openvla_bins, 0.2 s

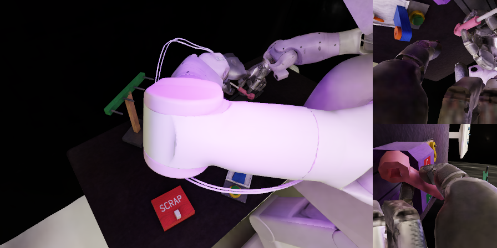R 254 -130 903, -34 90 -26, 37 -13 -92, 13, tips -52 -84 193, -47 -102 192, -28 -77 100, -9 -79 93, 10 -87 83. L 174 -136 753, 17 24 95, 62 -78 9, 29, tips -50 77 197, -48 114 196, -23 75 103, -3 77 97, 16 85 87. Camera 703, -1 -66 -75

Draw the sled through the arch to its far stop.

144 110 154 166 131 119 0 128 128 128 128 128 128 128 128 128 128 128 128 128 128 128 128 128 128 128 128 128 85 128 128 128 128 128 128 128 128 128 128 128 128 128 128 128
